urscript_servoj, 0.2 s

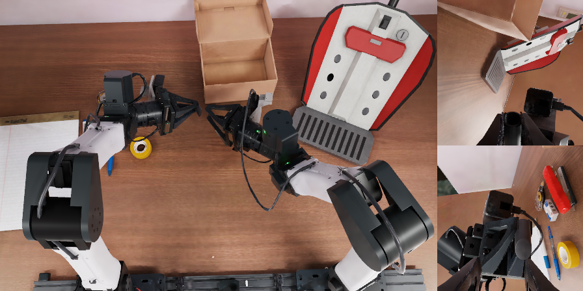R joints 27 103 40 51 -26 89, 375 33 158, 57 80 -18, -17 -10 -98, 33. L joints -4 109 58 7 63 -63, 409 75 133, 28 -91 -31, 32 -22 92, 12. Camera 18 25 913, 35 -1 -94, -3 -100 0
servoj([0.4786, 1.8048, 0.6927, 0.8986, -0.4624, 1.5548]) # right
rq_move(164) # right
servoj([-0.0696, 1.9040, 1.0203, 0.1205, 1.1002, -1.1043]) # left
rq_move(221) # left

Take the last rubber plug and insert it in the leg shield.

servoj([0.4923, 1.8739, 0.7211, 0.9112, -0.4429, 1.5726]) # right
rq_move(161) # right
rq_move(240) # left
